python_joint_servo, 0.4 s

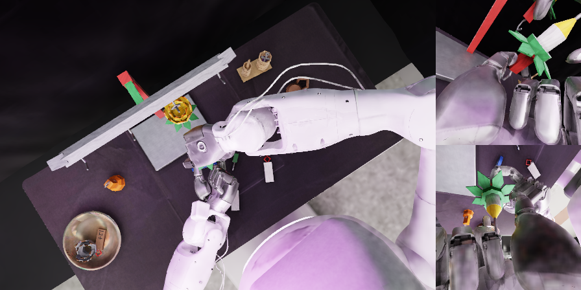R joints 128 -25 -35 97 -90 9 15, 426 24 250, 5 1 -100, -55 -83 -3, 54, tips -58 -62 198, -54 -127 199, -27 -77 97, -7 -80 91, 11 -88 81. L joints 34 -45 24 110 97 4 -4, 433 27 184, 96 -16 25, -15 -99 -3, 14, tips -45 83 190, -45 107 191, -27 77 97, -6 80 92, 12 87 83. Camera 379 24 1045, 6 -5 -100, -58 -81 0
right.servo_j([2.226, -0.435, -0.613, 1.690, -1.564, 0.160, 0.266])
right.gripper.move(0.054)
right.move_thumb(-0.058, -0.062, 0.198)
right.move_index(-0.054, -0.127, 0.199)
right.move_middle(-0.027, -0.077, 0.097)
right.move_ring(-0.007, -0.080, 0.091)
right.move_little(0.011, -0.088, 0.081)
left.servo_j([0.594, -0.777, 0.418, 1.912, 1.685, 0.063, -0.070])
left.gripper.move(0.014)
left.move_thumb(-0.045, 0.083, 0.190)
left.move_index(-0.045, 0.107, 0.191)
left.move_middle(-0.027, 0.077, 0.097)
left.move_ring(-0.006, 0.080, 0.092)
left.move_little(0.012, 0.087, 0.083)

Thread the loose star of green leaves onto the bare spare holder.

right.servo_j([2.254, -0.445, -0.603, 1.670, -1.554, 0.179, 0.307])
right.gripper.move(0.056)
right.move_index(-0.053, -0.126, 0.199)
left.gripper.move(0.000)
